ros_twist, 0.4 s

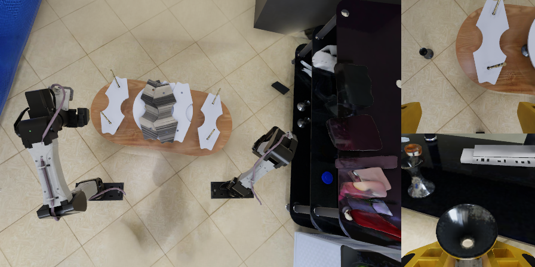R 249 -624 157, 15 -91 -38, -99 -17 2, 19. L 275 349 470, 48 -2 -87, -3 -100 1, 80. Camera -14 -4 1370, 24 -12 -96, -1 -99 12

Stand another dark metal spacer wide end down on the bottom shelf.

right_twist: {linear: {x: 0.008, y: -0.149, z: -0.051}, angular: {x: 0.01, y: 0.04, z: -0.06}}
right_gripper: {position: 0.000}
left_twist: {linear: {x: 0.000, y: 0.000, z: 0.000}, angular: {x: 0.00, y: 0.00, z: 0.00}}
left_gripper: {position: 0.080}
